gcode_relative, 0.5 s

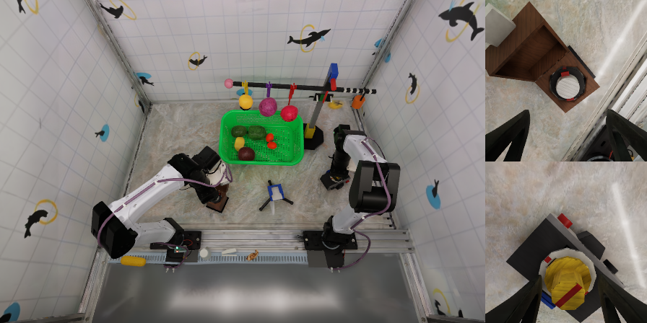R 258 -371 67, -7 -20 -98, -93 36 0, 47. L 156 156 133, 7 -15 -99, -89 -45 0, 65. Camera -177 1 945, 50 4 -87, 1 -100 -4

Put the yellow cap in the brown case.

T1 G91 G1 X-0.7 Y0.0 Z0.1 A0.0 B0.2 C0.0 S16.9
T2 G91 G1 X0.0 Y0.0 Z0.0 A0.0 B0.0 C0.0 S64.3
